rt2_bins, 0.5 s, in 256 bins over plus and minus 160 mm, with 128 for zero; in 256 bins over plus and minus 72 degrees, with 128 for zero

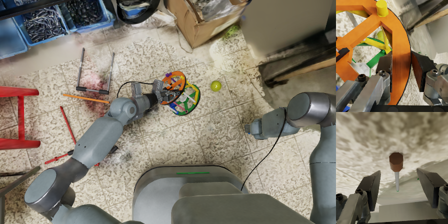R 266 -513 48, 7 -68 -73, 100 9 0, 49. L 433 63 233, 32 -84 -43, -28 -52 81, 23. Camera 293 200 1105, 5 -9 -100, -1 -100 9

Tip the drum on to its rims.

0 128 128 128 128 128 128 128 147 168 120 103 142 146 255
